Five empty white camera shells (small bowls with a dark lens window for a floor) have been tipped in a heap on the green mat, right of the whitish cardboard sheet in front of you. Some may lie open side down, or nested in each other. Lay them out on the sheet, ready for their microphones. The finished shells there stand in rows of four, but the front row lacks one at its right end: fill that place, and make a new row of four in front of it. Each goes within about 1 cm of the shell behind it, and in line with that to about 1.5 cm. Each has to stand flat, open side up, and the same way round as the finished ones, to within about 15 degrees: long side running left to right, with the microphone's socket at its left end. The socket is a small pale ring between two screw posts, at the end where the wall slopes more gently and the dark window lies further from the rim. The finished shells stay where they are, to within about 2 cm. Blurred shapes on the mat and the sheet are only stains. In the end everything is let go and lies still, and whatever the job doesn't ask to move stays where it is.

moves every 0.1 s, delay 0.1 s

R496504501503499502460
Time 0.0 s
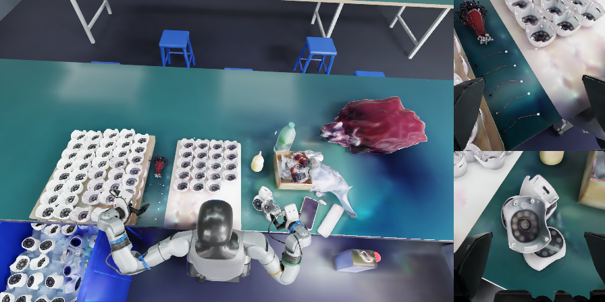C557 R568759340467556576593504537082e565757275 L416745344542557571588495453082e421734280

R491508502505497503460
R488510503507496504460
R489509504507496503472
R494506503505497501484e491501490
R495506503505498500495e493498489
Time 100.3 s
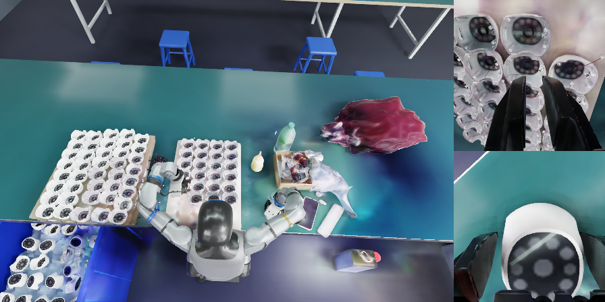C557 R563793346484596478422502563071e571719326 L459759365525597498403526503014e431720331

R500500500501499499488e503502497
R500500500501499500488e503502497
R500500501501499500488
R500500500500499500494
R500500500500500500494
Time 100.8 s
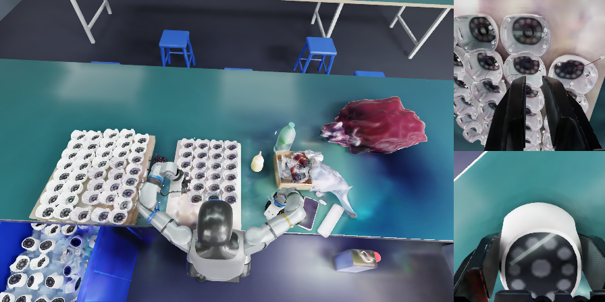C557 R563793346485596478422501562061e571719325 L459759365525597498403526503014e431720331

R500500500500500500494
R500500500500500500504
hold
hold
hold
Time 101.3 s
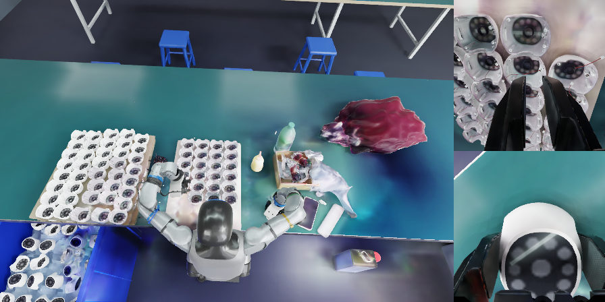C557 R563793346485596479422501562061e571719325 L459759365525597498403526503014e431720331

R500496500
R501493500
R500482499
R498473500
R496463499
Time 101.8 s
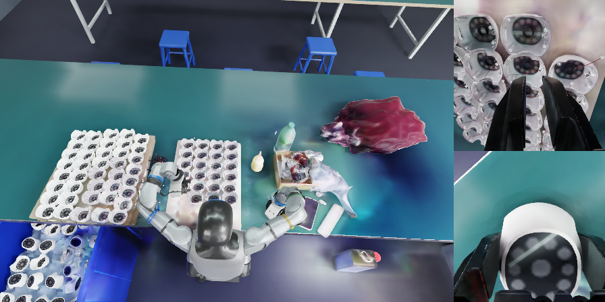C557 R564789346486597479421502562061e572717324 L459759365525597498403526503014e431720331

R497460497
R497473497
R497489497
R497499498
R497499500
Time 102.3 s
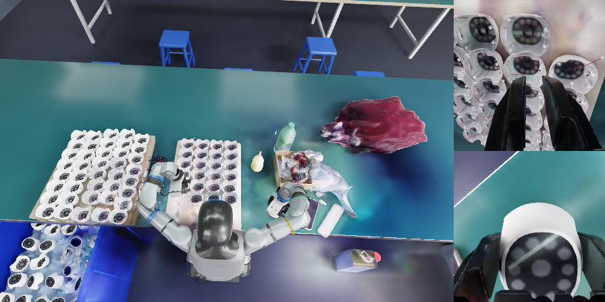C557 R564778346486597479421502562061e573712319 L459759365525597498403526503014e431720331

R498499500
R498499500
R498499501
hold
hold
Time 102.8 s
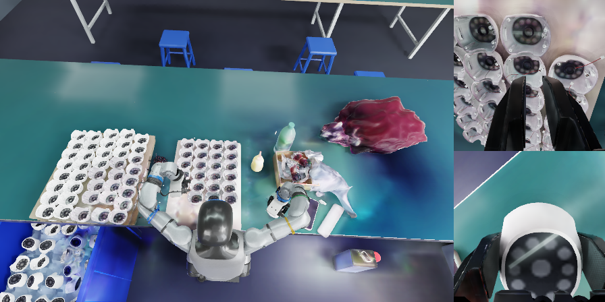C557 R564777346485596478422502562061e573712319 L459759365525597498403526503014e431720331

hold
hold
R494499502502497502500 L503499500499499496508
R489497503505494504500 L505499500498497493508
R484496504507491505500 L507499501497496489505
R486496504507491505500 L506499501497497490500
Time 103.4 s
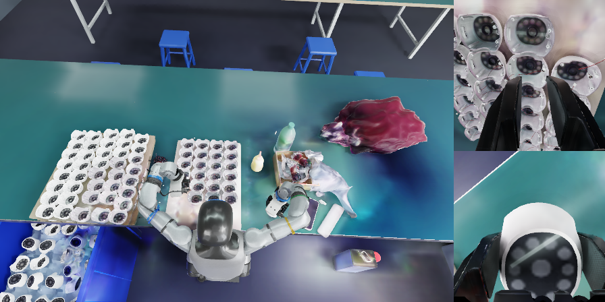C557 R560776347482597482419496558061e573712319 L460759365531595496405531500021e431720332

R486496504506491505500 L506498501497497490500
R485495505507490505500 L508498501496497489500e502497501
R484495505507490506500 L508499500496497489500e502497501
R486495505507491505500 L505501500496497491500
R486495505507491505500 L505501500496497490500
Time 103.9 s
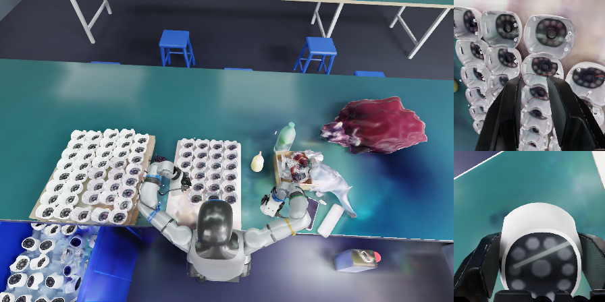C557 R554774348476596488413484546061e573711318 L463758366545589494411544495021e431720332

R485495504507491505500 L506500501496496489500
R483495505508490506500 L507499501496496488500
R485495505507491505500 L507499500496497490500
R485495505507491505500 L507498501496497490500
R485496504507491505500 L507498501496497489500
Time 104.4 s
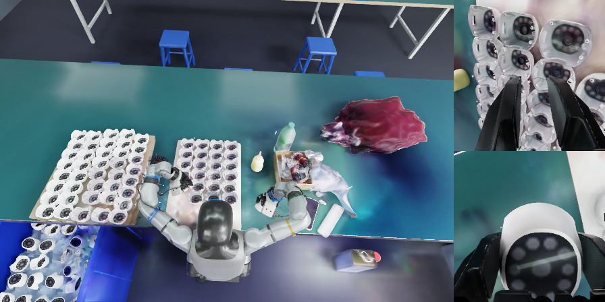C557 R548772350470595493410474535061e573711318 L465758366556582492417555488021e431722333

R483495504508490506500 L507499501496496488500
R486496504507491506500 L507499501497497490500
R486495504507491506500 L507498501497497490500
R485495504507491505500 L507496502497497489500
R483495504507490505500 L507497502496496488500
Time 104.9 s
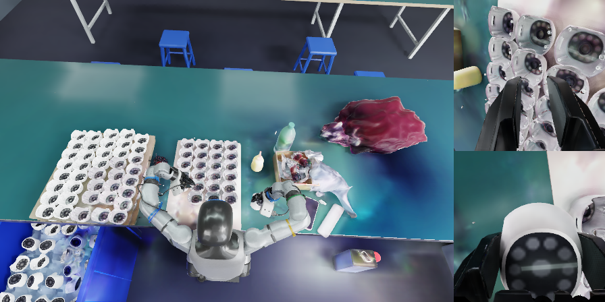C557 R541770351462592499409463519061e573711318 L469758366569572491428567481021e431725333

R485496504506491505500 L506497501497496489500
R485496505507491505500 L506498501497496490500
R484496505508491506500 L506497501497497490500
R483495505508490506500 L506499501496497490500
R485495505507491505500 L506497502497497489500e498514499
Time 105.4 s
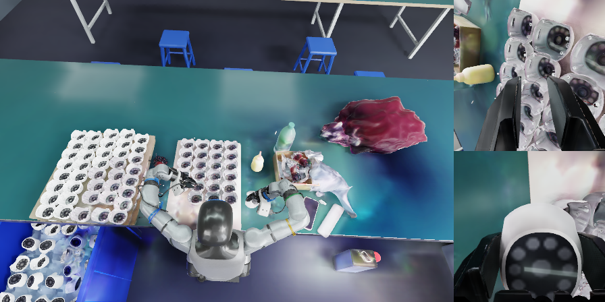C557 R535768353455589501411455505061e572711319 L471758367578562491438574475021e431728333

R484495505507491505500e501506503 L506498502497496489500e497515498
R484496505508491506500e501507503 L507494503498496488500
R482495506509490507500 L508493503498497489500
R483492507509490506500 L506496502498497490500
R484494506508491505500 L506496502497497490500
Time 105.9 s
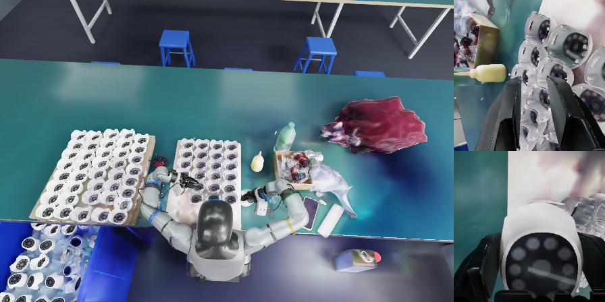C557 R528767354446584502416447488061e572713321 L475757367588548492453582467021e430733333

R484495506508491505500 L505498502497496490500
R483496506508491506500 L506498502497496489500e498515497
R485496505508492506500 L505498501497497490500e498515496
R485496505508491506500 L506496502498497490500
R484496506509491506500 L506495502498497490500
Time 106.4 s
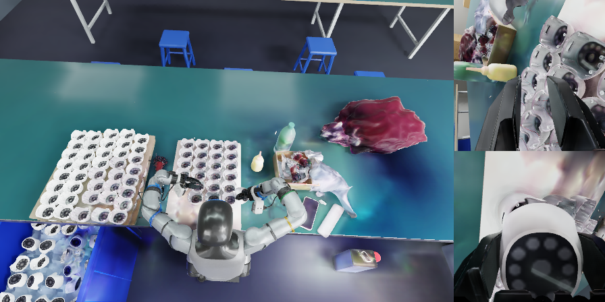C557 R522765355439579503423442473061e571714323 L477758368594535495466586461021e430738332

R482496506509490506500 L506497502497496489500
R485496505508492506500 L505499501497497491500
R484496505508491506500 L505499501497497491500
R484496506508491506500 L506499501497497490500
R482496506509490506500 L506500501497497490500e501517496
